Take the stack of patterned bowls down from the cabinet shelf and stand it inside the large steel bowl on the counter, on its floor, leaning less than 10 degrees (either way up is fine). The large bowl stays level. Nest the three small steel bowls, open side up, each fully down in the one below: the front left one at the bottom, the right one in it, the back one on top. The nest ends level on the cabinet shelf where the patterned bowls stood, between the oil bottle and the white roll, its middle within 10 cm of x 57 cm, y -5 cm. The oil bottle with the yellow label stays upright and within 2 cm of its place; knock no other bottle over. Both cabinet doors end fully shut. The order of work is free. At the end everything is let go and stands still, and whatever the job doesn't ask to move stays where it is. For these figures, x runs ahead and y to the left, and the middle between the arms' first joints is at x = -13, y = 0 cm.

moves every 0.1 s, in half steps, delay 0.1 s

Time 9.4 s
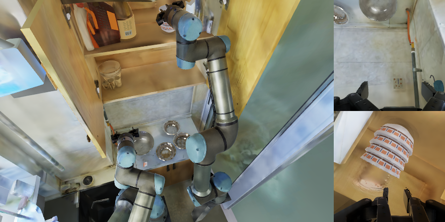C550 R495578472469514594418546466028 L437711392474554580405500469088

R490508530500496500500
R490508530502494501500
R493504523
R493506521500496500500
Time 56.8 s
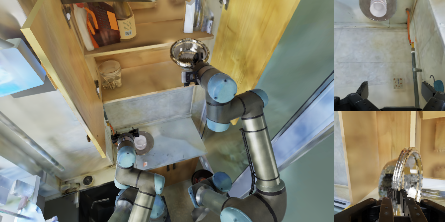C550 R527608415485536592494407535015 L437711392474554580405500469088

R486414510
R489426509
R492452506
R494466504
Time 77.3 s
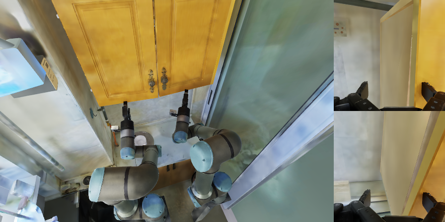C550 R530696457514473595497404473085 L436696431487475596504403475088

R499500502
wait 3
R499500502 L501500503
R499500504 L501500503
R499500504 L501500504
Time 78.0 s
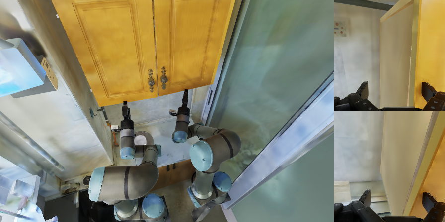C550 R530696458514473595497404473085 L436696432487475596504403475088

R499500504 L499500504
R499500504 L499500504
R499500504 L499500504
R499500504 L499500504
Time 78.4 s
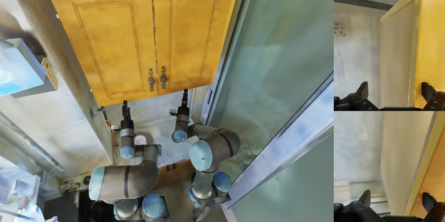C550 R530696458514473595497404473085 L435696432487475596504403475088

R499500504 L499500504
R498500506 L499500504
R499502504 L499500504
R499502504 L499500504
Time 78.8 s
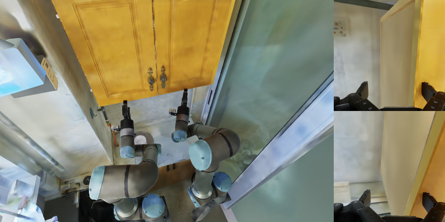C550 R529696459514473595497404473085 L435696433487475596504403475088

R501500504 L499500504
R501500504 L499500504
R500500500 L500500500
R500500500
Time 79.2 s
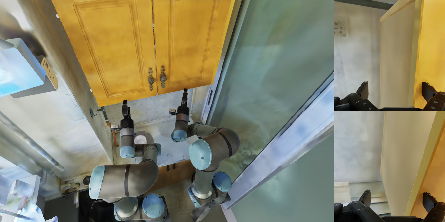C550 R529696459514473595497404474085 L435696433487475596504403475088

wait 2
R501500498
L501500498
R502500494 L501500496
R501500496 L502500494
L501500496
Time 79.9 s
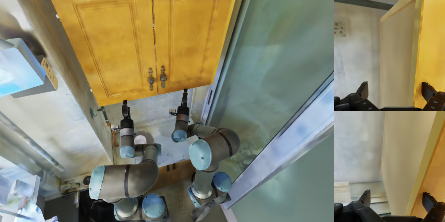C550 R529696459514473595497404474086 L435696433487475596504403475088

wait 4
R499500502
R499500504
R499500504
R499500504
R499500504
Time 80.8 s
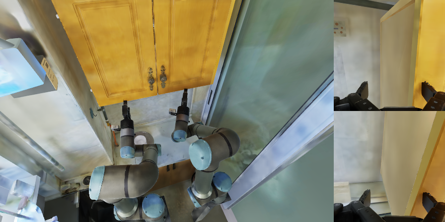C550 R529696459514473595497404473086 L435696433487475596504403475088

R498500506
R500500500
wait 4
R502492492 L503494490
R506486483 L506488481
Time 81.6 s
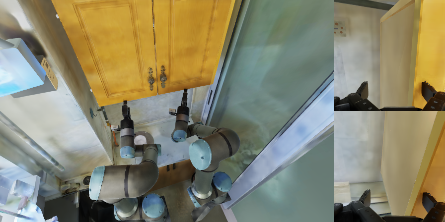C550 R529696459514473595497404474085 L435696432487475596504403475088

R512472462 L510474461
R517464449 L512466449
R515466452 L511466453
R513476466 L509476467
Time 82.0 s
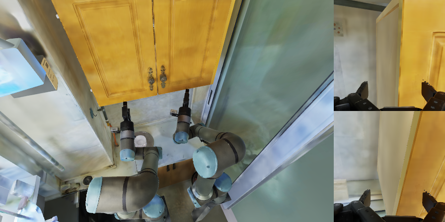C550 R532690452514473595497404473085 L437690424487474596504403475088

R506490483 L505490485
R503496490 L502496494
L500502500
hold
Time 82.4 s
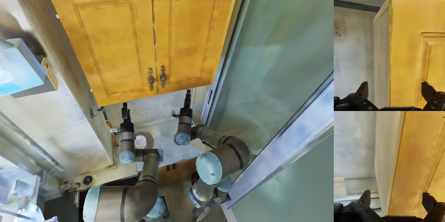C550 R533689449514473595497404473085 L438689422487474596504403475088

hold
hold
hold
hold
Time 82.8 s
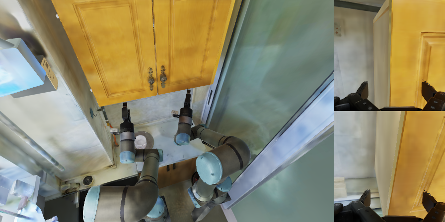C550 R533689449514473595497404474085 L438689422487475596504403475088

hold
hold
hold
hold
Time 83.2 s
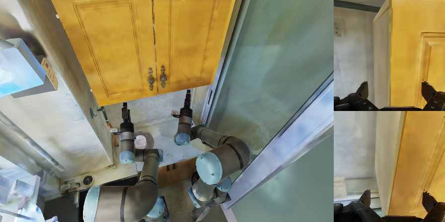C550 R533689449514473595497404474085 L438689422487475596504403475088

hold
hold
hold
hold
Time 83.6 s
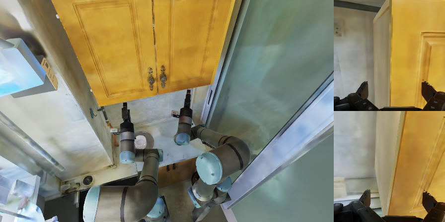C550 R533689449514473595497404473085 L438689422487475596504403475088

done
